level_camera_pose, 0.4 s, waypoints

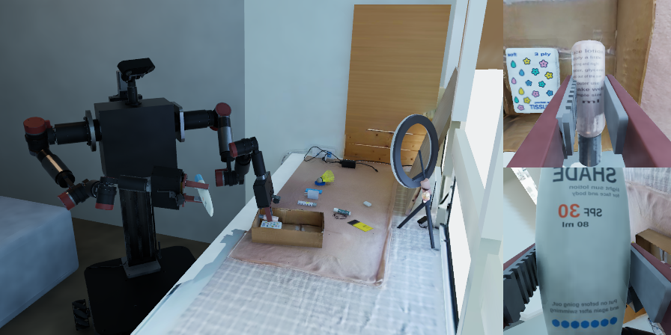R -148 544 1255, 99 15 0, -13 91 39, 53. L 69 751 1508, 21 98 -4, -17 0 -98, 16. Base. Head 28 46. Camera 843, 0 34 94, 100 0 0
R463636564599515500487591539053 L517688627521598496483500402016 B500500500 E500500

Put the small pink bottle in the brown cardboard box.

R463636564599514500487591539012 L517692627521598496483500401011
